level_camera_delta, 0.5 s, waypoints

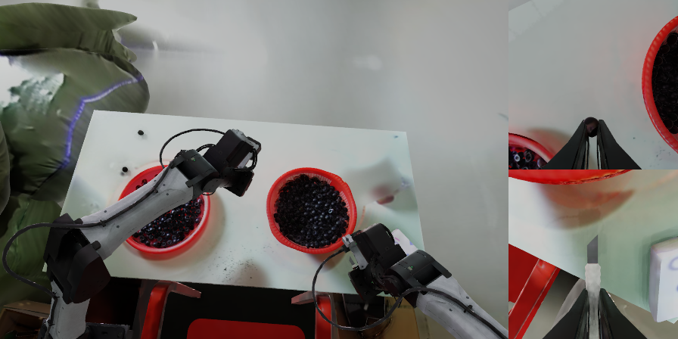R 268 821 109, -3 99 12, 89 -3 46, 11. L -25 772 352, 31 87 38, 84 -6 -55, 11. Camera 909, 1 90 43, 100 -1 0

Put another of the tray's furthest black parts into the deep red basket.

R601474559502488505489 L628496464520541487489
